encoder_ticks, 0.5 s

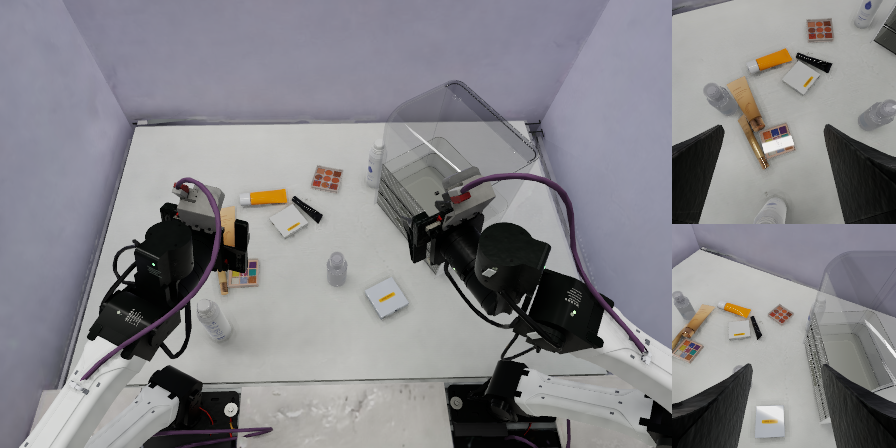R joints 60 48 62 -25 35 2, 220 -121 368, 91 39 -15, 41 -91 7, 57. L joints -28 41 46 -25 -12 -1, 259 212 263, 92 -23 -33, -26 -96 -5, 86. Camera -154 24 951, 52 -2 -85, -2 -100 1
2730,2594,2758,1766,2444,2073,57,1735,2509,2576,1761,1911,2031,86

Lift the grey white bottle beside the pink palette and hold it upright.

2886,2622,2751,1662,2503,2212,56,1760,2565,2478,1944,2171,2111,86
